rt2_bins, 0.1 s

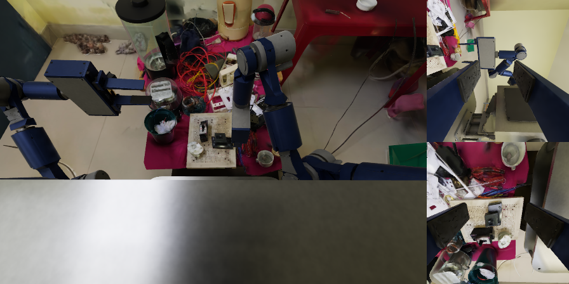R 404 -79 168, 2 -6 -100, -100 6 -3, 84. L 416 177 358, -1 -100 -3, -1 -3 100, 50. Base. Head 0 66. Camera 120 0 723, 41 1 -91, 0 -100 0

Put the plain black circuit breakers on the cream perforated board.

0 121 105 111 133 131 142 7 128 128 128 128 128 128 106 128 128 128 128 128
